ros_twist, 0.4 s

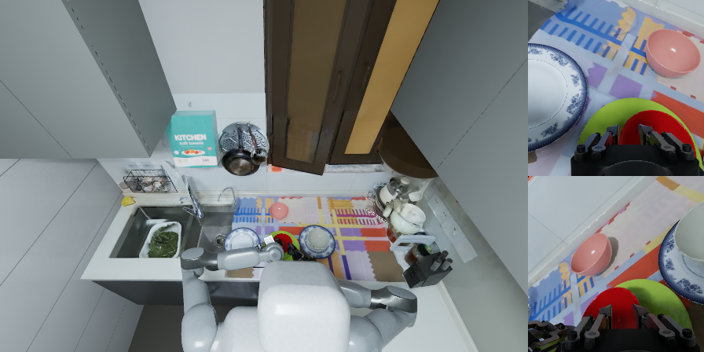R 491 -95 100, 82 17 -55, -23 -78 -59, 29. L 509 7 98, 61 3 -79, 37 -90 25, 29. Camera -54 16 1272, 68 4 -74, 3 -100 -2

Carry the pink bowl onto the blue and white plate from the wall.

right_twist: {linear: {x: 0.286, y: 0.002, z: -0.002}, angular: {x: -0.43, y: 0.09, z: 0.54}}
right_gripper: {position: 0.030}
left_twist: {linear: {x: 0.252, y: 0.019, z: 0.008}, angular: {x: 0.05, y: -0.17, z: -0.22}}
left_gripper: {position: 0.030}
